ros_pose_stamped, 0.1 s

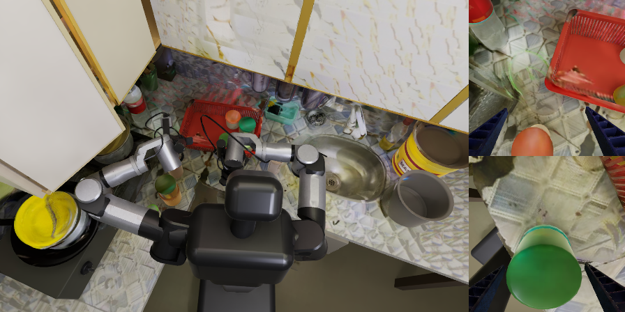R 332 38 69, 7 8 -99, 77 -64 1, 103. L 433 306 207, 67 13 -73, 20 -98 0, 102. Camera -193 20 1269, 47 1 -88, 5 -100 1
right_pose: {position: {x: 0.3323, y: 0.0384, z: 0.0693}, orientation: {x: -0.905, y: -0.423, z: -0.048, w: 0.019}}
right_gripper: {position: 0.1028}
left_pose: {position: {x: 0.4329, y: 0.3063, z: 0.2074}, orientation: {x: -0.926, y: -0.094, z: -0.365, w: 0.036}}
left_gripper: {position: 0.1021}

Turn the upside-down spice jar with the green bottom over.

right_pose: {position: {x: 0.3315, y: 0.0392, z: 0.0670}, orientation: {x: -0.904, y: -0.424, z: -0.048, w: 0.020}}
right_gripper: {position: 0.1034}
left_pose: {position: {x: 0.4327, y: 0.3066, z: 0.2075}, orientation: {x: -0.926, y: -0.094, z: -0.365, w: 0.035}}
left_gripper: {position: 0.1034}
